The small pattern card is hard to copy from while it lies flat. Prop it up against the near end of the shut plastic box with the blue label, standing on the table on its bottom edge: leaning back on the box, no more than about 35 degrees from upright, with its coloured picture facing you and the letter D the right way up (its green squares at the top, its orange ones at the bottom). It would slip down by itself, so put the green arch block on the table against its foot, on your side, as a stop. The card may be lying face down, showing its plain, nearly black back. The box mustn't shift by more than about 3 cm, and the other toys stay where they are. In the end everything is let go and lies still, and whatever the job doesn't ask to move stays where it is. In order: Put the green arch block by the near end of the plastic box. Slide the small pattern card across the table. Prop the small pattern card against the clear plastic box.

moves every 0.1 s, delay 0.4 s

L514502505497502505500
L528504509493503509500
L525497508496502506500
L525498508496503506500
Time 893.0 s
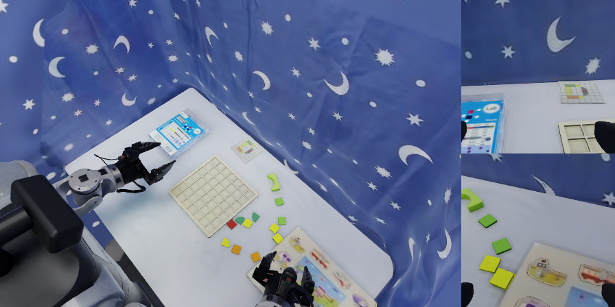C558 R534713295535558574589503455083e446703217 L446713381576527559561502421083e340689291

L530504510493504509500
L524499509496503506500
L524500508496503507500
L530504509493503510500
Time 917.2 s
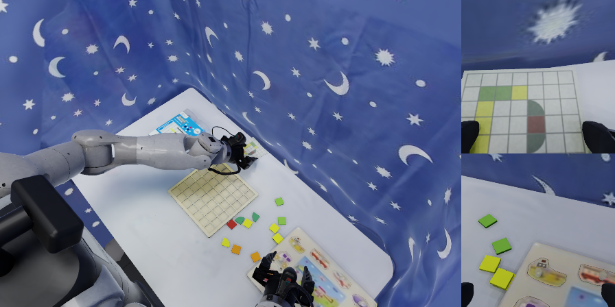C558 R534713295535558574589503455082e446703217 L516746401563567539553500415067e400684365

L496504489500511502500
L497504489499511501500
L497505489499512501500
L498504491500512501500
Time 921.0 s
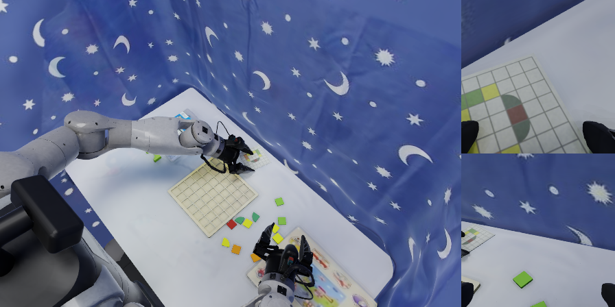C558 R534706316527539588592516464082e453705222 L517746390574567501501501400067e397675373

R493482550514496511500e525501517 L498504497
R492486548511497513500e525500518 L498504497
R493489547509498514500e525499518 L498504497
R492494546507497515500e526497518 L498504497
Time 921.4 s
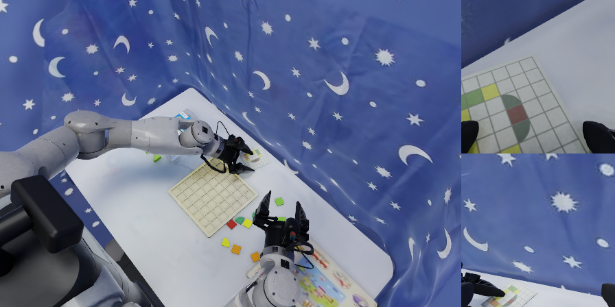C558 R531697336519520596592532476082e461707228 L517746390574567501501501400067e397675373

R493500544505498516500e526495518 L498504497
R494506541502499517500e525494517 L498504497
R494513538498499517500e525493517 L498504497
R495519535495500517500e524492516 L498504497
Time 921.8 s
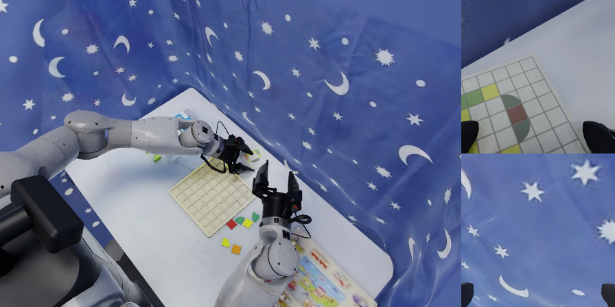C558 R529691356513506599583553486082e471706235 L517746390574567501501501400067e397675373

R495525531493501517500e523491515 L498504497
R495530526491501516500e522490514 L498504497
R496534521489502515500e521489513 L498504497
R498536516488502513500e520489512 L498504497
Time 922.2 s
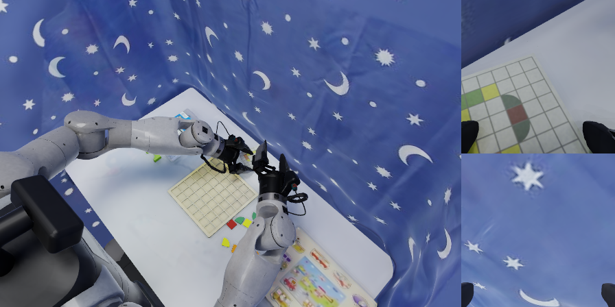C558 R527694373511508599566574487082e482704242 L517746390574567501501501400067e397675373

R498537511487502512500e518489512 L498504497
R500537506486503512500e517489510 L498504497
R500534502487503510500e515489509 L498504497
R502531499488503508500e513490508 L498504497
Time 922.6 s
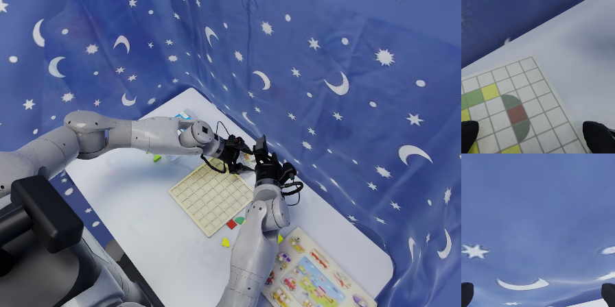C558 R525707383510524597546585474082e490700248 L517746390574567501501501400067e397675373

R502529497489503508500e511491507 L498504497
R503524495490502506500e510492506 L498504497
R503519495492502504500e508493504 L498504497
R503513496494502503500e506495503 L498504497
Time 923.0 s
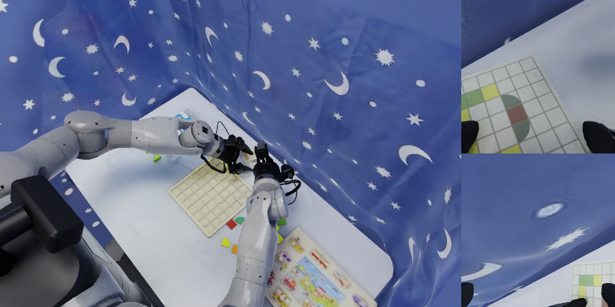C558 R524722385508543590529585456082e497696252 L517746390574567501501501400067e397675373

R501509497496501502500e503497502 L498504497
R502503498e501499501 L498504497
R501501499 L498504497
L498504497
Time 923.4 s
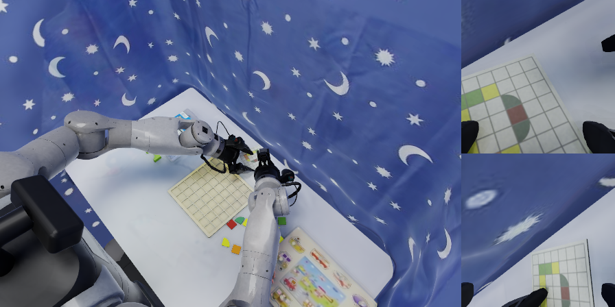C558 R525731383507555583520581445082e500693254 L517746390574567501501501400067e397675373

L498504497
L498504497
L498504497
L498504497
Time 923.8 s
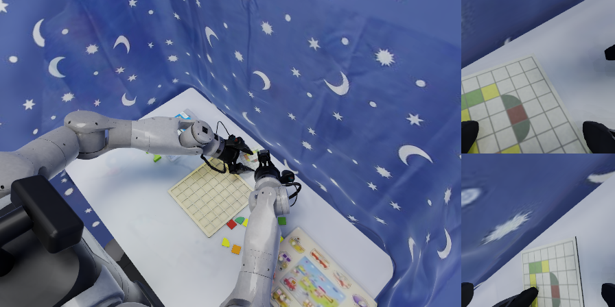C558 R525732383507557582519580443082e501692254 L517746390574567501501501400067e397675373

L498504497
L498504497
L498504497
L498504497
L498504497
L498504497
L498504497
L499500497
L500496498
L498496499501492501515
L495496502502484501515
L495496499502483500509
L495495500503482499500
L495495500503481500500
L495496499502482500500
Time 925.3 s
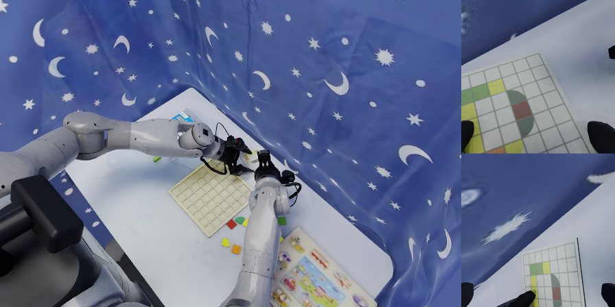C558 R525732383507557582518580443082e501692254 L516746390572569508509502400077e396677372

L498498500502490500500
L500501501502498500500e501507493
L500502504e500505496
L498503504
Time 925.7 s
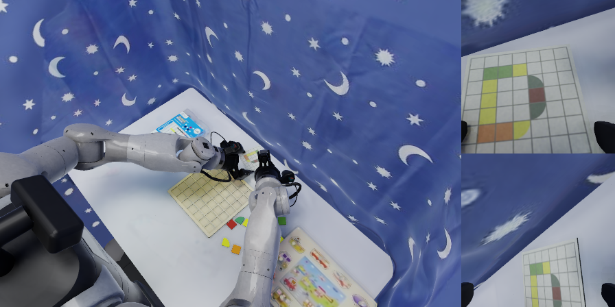C558 R525732383507557582518580443082e501692254 L513745390566569531536507407082e394683368

L496503506
L494503508499499500500
L494503508
L495503507
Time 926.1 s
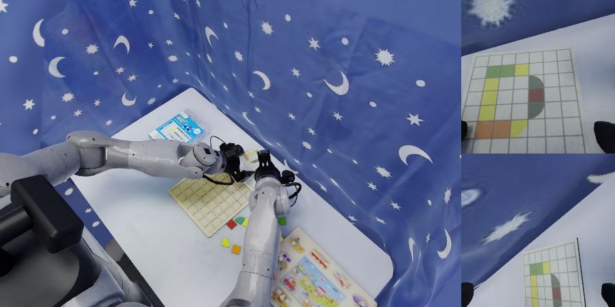C558 R525732383507557582518580443082e501692254 L513745390565568535540509409082e395686365

L496502506
L496502506
L496503506
L496503506
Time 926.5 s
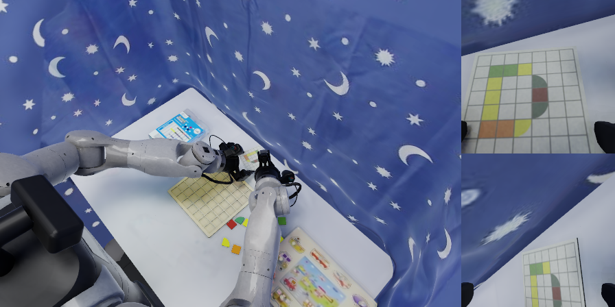C558 R525732383507557582518580443082e501692254 L513745390566568534540507408082e394686366

L496502505
L496502504
L497502503
L497502502
L498502502
L498502502
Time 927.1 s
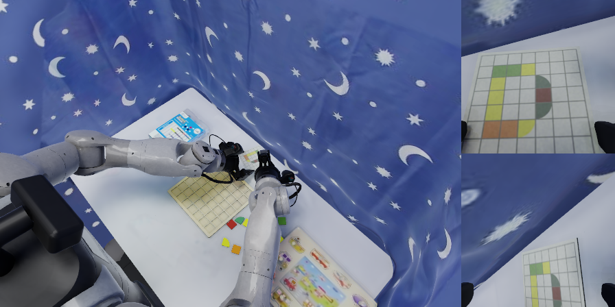C558 R525732383507557582518580443082e501692254 L513745391565568534540507409082e394686366

L497502502
L497502502
L498502502
L498502502
L498502502
L498502502
L498502502
R500500500500500500460 L497503503499499500500
R500500500500499500460 L496504504497499499500
R500502500500499500468 L495504505496499499500
R501502500500500500487 L495504506
R500503500 L495503506498500500500
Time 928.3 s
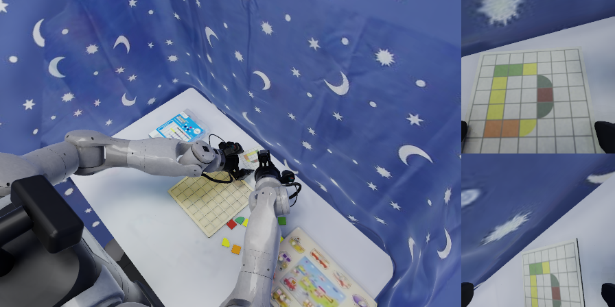C558 R525732383507557582518580443075e501692254 L513745391565568534540507409082e394686366

R499504501 L495503506
R499505501 L494503507498499500500
R498504502 L494502507
R497504503 L494502507498499499500
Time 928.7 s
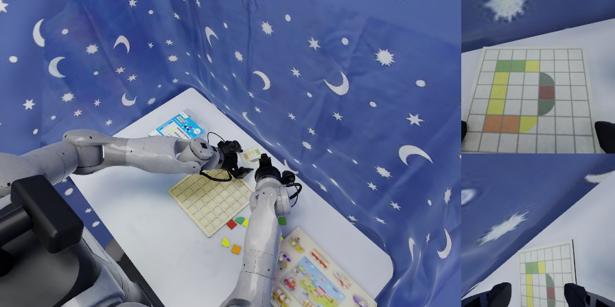C558 R526733382506557582519580443036e501692254 L512746392567568531541502409082e393686366

R497504504 L495502505497499499500
R497504504 L495501506495499499500
R497504505 L495501505494500498500
R496504506 L494500506494499498500
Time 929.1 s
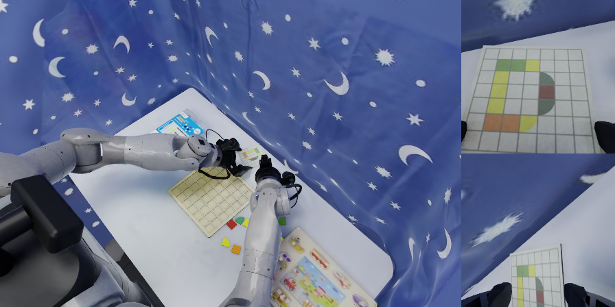C558 R526734382506557582519580442036e501692255 L511746394567568530541500409082e392685367

R496504507 L494500506493499498500
R496504508 L495500505492499497500
R496503508 L495500506492499497500
R496501509 L495500506492499497500
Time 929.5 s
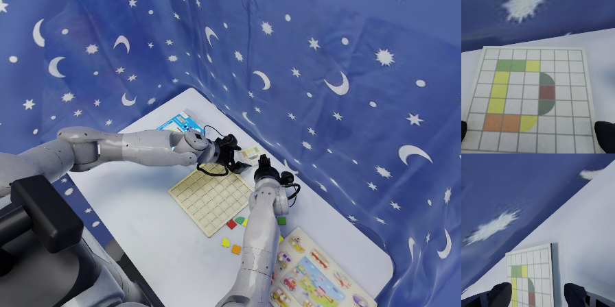C558 R525737384506557582519580442036e500692256 L510745395570567524540491409082e389684368

R495500510 L495500507492499498500
R496499507 L495502506496499499500
R497499506 L495502506497499499500
R497500507 L495501505495499499500
